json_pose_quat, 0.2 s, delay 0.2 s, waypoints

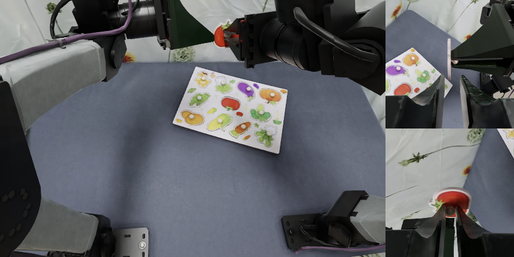R 330 -35 274, 83 13 -55, -54 -10 -84, 13. L 335 15 273, 15 -99 -1, -83 -13 54, 19. Camera -25 77 565, 48 -7 -88, -8 -100 4
{"right": {"position": [0.330, -0.035, 0.274], "rotation": [0.360, -0.672, 0.566, -0.312], "gripper": 0.013}, "left": {"position": [0.335, 0.015, 0.273], "rotation": [0.590, 0.647, -0.291, 0.385], "gripper": 0.019}}

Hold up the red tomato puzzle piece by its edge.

{"right": {"position": [0.329, -0.036, 0.274], "rotation": [0.361, -0.675, 0.564, -0.309], "gripper": 0.000}, "left": {"position": [0.338, 0.008, 0.271], "rotation": [0.585, 0.651, -0.284, 0.392]}}
